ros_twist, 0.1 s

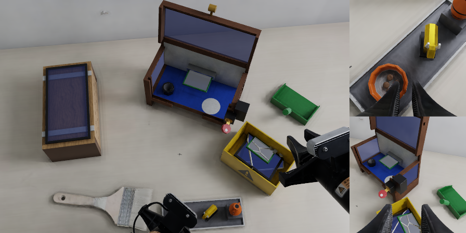R 261 -236 274, 85 22 -48, 24 -97 -1, 30. L 184 -9 35, 41 -46 -78, -75 -66 -1, 14. Camera 4 33 950, 44 -6 -89, -13 -99 0

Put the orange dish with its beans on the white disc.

right_twist: {linear: {x: 0.000, y: 0.000, z: 0.000}, angular: {x: 0.00, y: 0.00, z: 0.00}}
right_gripper: {position: 0.031}
left_twist: {linear: {x: 0.009, y: -0.008, z: -0.029}, angular: {x: 0.00, y: 0.00, z: 0.00}}
left_gripper: {position: 0.012}
